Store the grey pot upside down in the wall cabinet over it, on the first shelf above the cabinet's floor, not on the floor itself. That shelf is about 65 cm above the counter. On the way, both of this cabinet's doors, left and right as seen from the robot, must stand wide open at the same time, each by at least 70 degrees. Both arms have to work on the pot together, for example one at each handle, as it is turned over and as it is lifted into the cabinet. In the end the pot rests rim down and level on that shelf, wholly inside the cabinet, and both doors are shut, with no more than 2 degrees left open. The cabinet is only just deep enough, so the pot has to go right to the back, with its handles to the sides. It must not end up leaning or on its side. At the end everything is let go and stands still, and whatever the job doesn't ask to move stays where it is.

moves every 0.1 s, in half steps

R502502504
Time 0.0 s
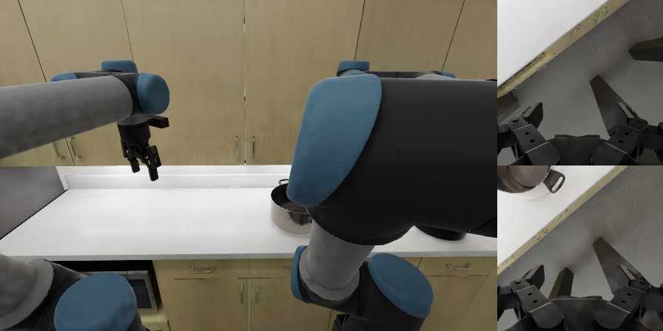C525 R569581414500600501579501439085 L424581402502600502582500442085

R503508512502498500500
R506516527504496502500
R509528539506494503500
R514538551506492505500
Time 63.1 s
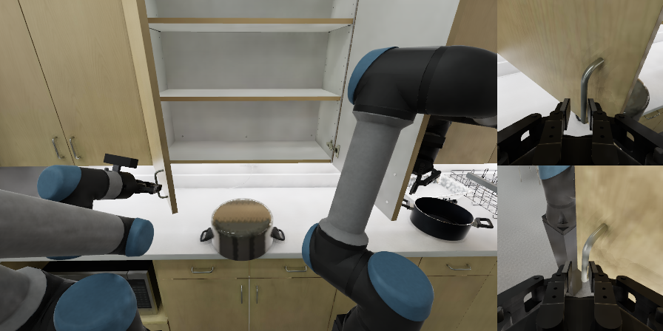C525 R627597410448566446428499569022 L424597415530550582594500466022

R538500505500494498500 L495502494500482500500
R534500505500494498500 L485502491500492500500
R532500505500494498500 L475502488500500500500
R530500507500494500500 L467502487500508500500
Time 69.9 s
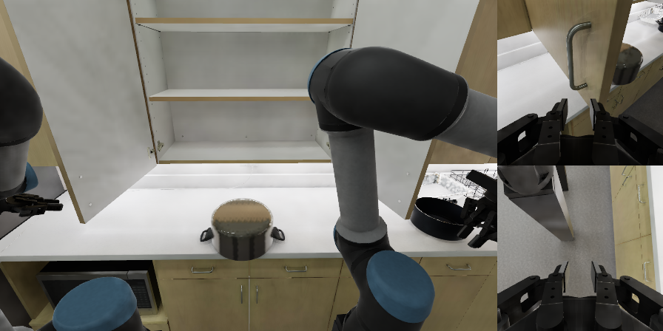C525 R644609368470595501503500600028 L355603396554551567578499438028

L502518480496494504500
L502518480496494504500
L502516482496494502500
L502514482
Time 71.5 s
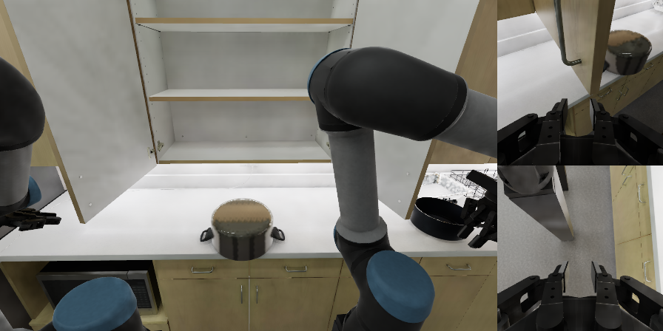C525 R644609367470595501503500600028 L356610390547556568583500444028

L503506492500498500500
L501506494
L503506492498498502500
L501506492
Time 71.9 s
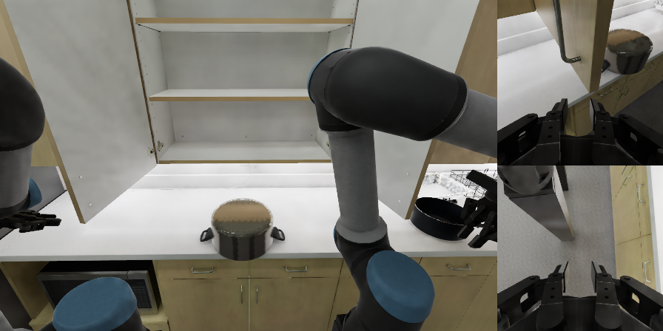C525 R644609367470595501503500600028 L356611390546557568583500444028

L503506492
L501504494500498500500
L503506494
L501506492
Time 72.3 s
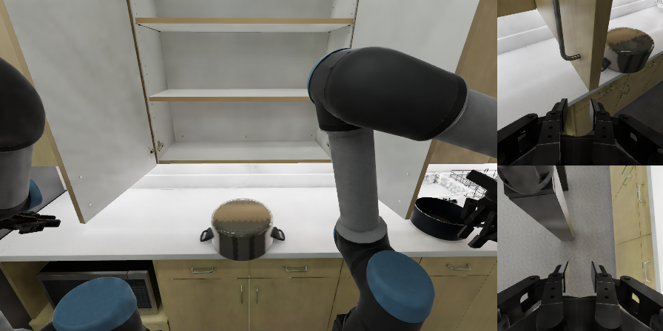C525 R644609367470595501503500600028 L356612389545557569583500445028

L503506494
L503502494
L502502496
L502502496
L502502496
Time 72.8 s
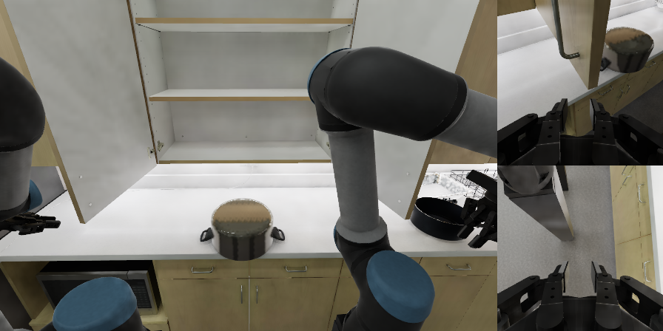C525 R644610367470595501503500600028 L356612389545557569583500445028

hold
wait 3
L506508501496500502500
L524532502488504503500
L548566504477510508500
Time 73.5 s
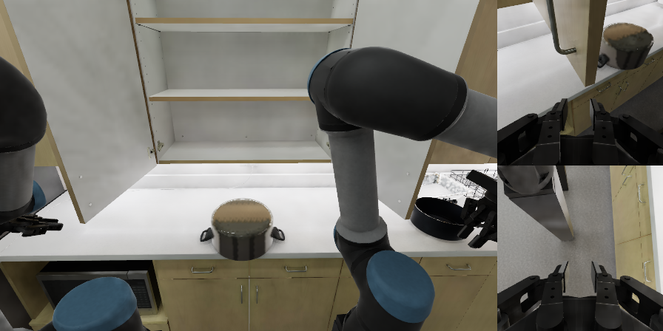C525 R644610367470595501503500600028 L358616389545561565583498444028

L570598502467518511500
L583620493458522518500
L588632482454524524500
L583634469451522532500
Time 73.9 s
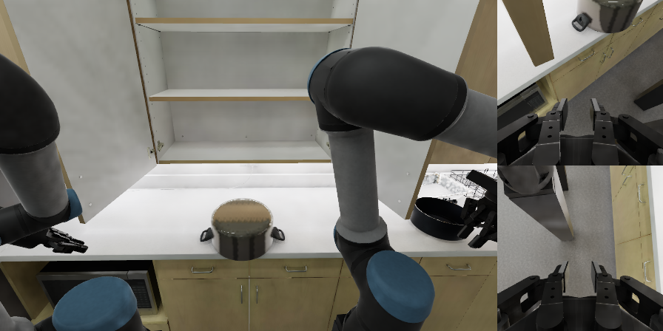C525 R644610367470595501503500600028 L373638386543580541575492435028

L572626458455522538500
L554612451458520545500
L537594449464520547500
L520574452472516546500
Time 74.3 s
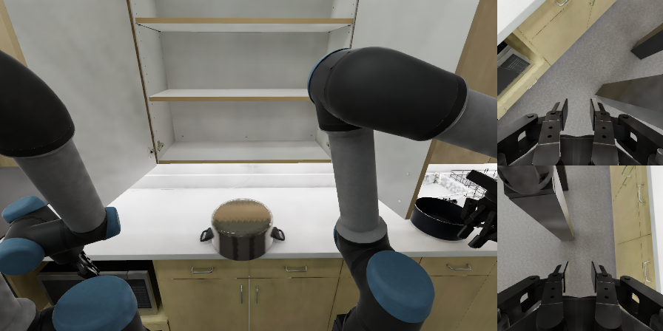C525 R644610367470595501503500600028 L382657377522597513569494427028

L508554459478514544500
L499538466487512539500
L496522478491510531500
L495512488496506518500
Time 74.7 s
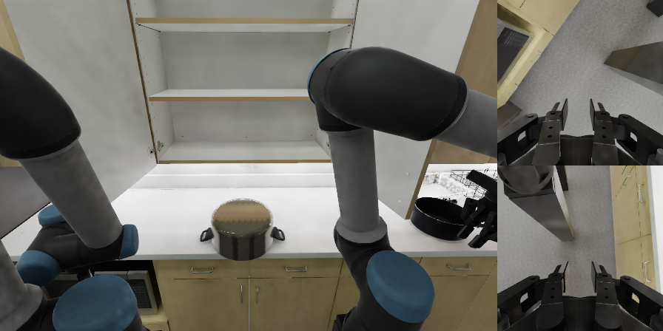C525 R644610367470595501503500600028 L382664371500600503564503423028

L498504496497502508500
hold
hold
hold
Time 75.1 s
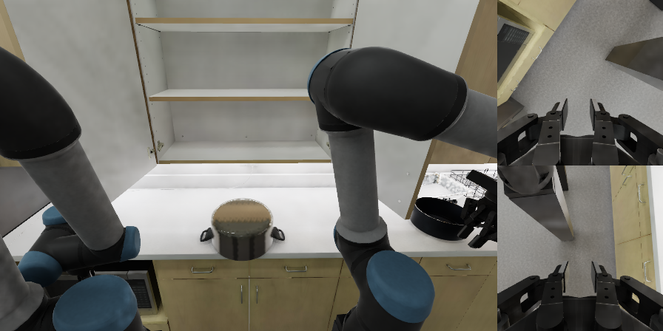C525 R644610367470595501503500600028 L382664371498600503563503423028

hold
L501500510502498500500
L499500532506496501500
L500500564512490501500
L503500599516486501500
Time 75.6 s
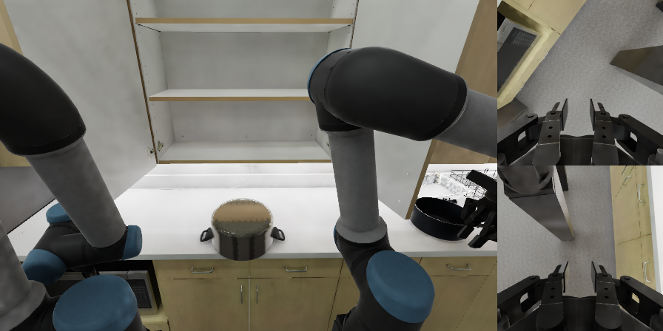C525 R644610367470595501503500600028 L382664378497600507566507425028

L511502629522480500500
L519504654526476498500
L531510671531472495500
L546516685533470491500
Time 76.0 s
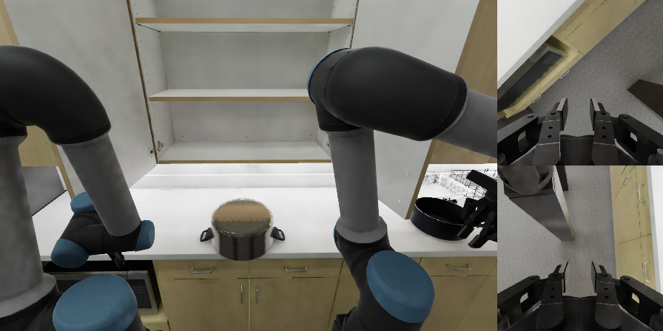C525 R644610367470595501503500600028 L386665406496597524577518439028

L562522688535470487500
L578528685538470483500
L593536677538470477500
L606544664537470471500
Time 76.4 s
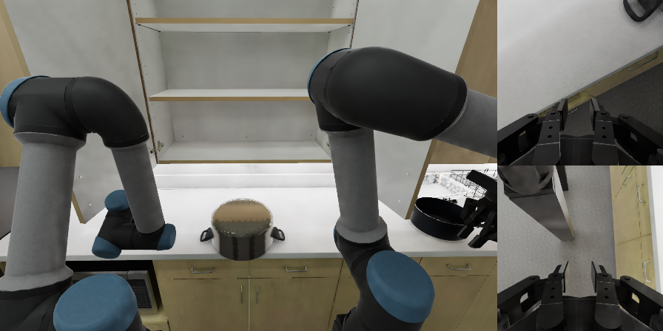C525 R644610367470595501503500600028 L400671439500589546589520460028

L614548644535474467500
L620550623533476465500
L620552601529478464500
L614550578525482462500
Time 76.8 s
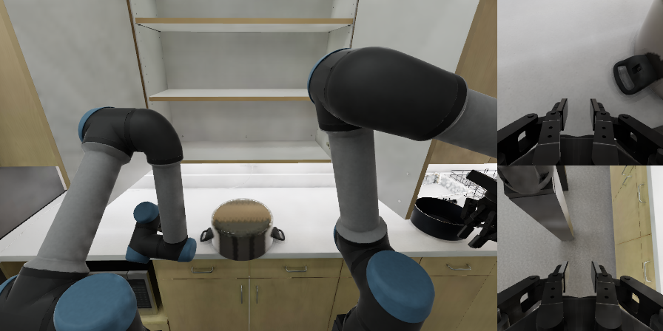C525 R644610367470595501503500600028 L421679461510577563597506477028

L603548557521486464500
L591544538517488467500
L576538525512490473500
L557530515510494479500
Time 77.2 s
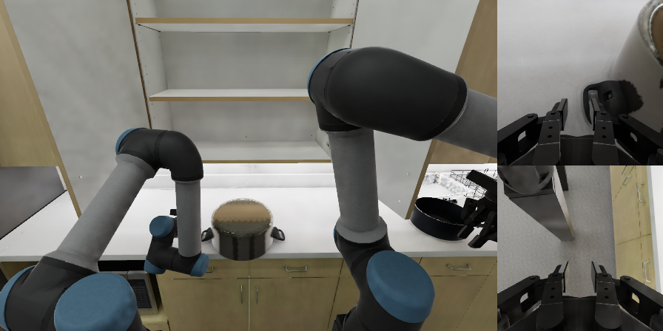C525 R644610367470595501503500600028 L437686467520566572598489484028

L535518509505498486500
L516510503503500494500
L504504500
hold
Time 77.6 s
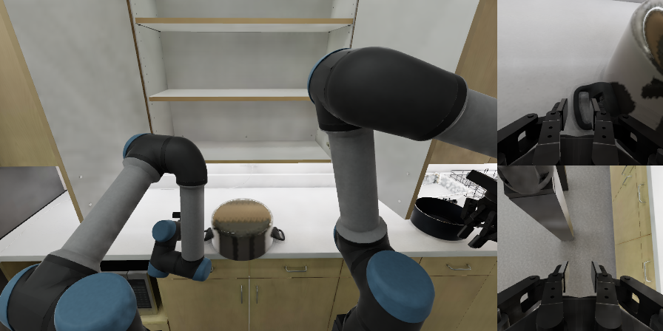C525 R644610367470595501503500600028 L440688468522564574598485484028

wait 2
R492502503498500498500
R473508514493500491500
R448516526486500481500
R423526535481500470500
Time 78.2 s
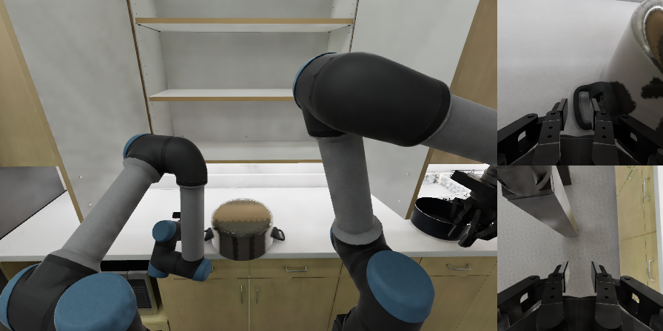C525 R638611370477597495503506600028 L440688468522564574598485484028

R405534536479500460500
R393542533484502452500
R391548525491504447500
R398552517499506444500
